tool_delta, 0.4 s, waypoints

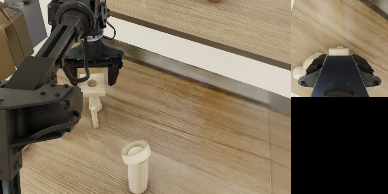R -90 492 470, -6 100 2, 99 6 9, 51. Camera 574, 0 76 65, 100 0 0

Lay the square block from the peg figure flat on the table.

R501498506500500500500
